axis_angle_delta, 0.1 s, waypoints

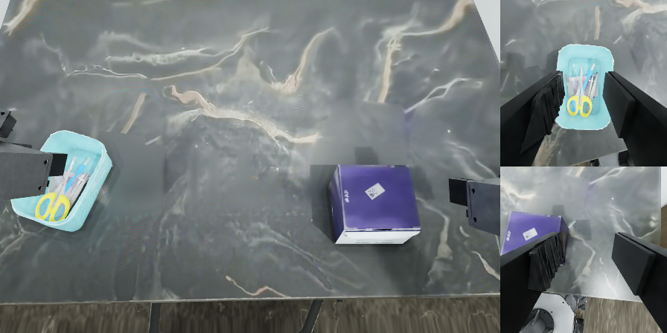R 447 -311 135, 47 4 -88, 9 -100 0, 52. L 500 228 117, 43 -12 -89, -27 -96 0, 41. Camera 280 -37 554, 43 0 -90, -1 -100 0

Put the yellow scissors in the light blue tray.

right position: 0.0 0.0 0.0; rotation: -0.37 0.09 0.93 0.8; gripper: 5.0
left position: -0.8 0.1 1.2; rotation: -0.51 -0.56 -0.66 0.4; gripper: 4.4
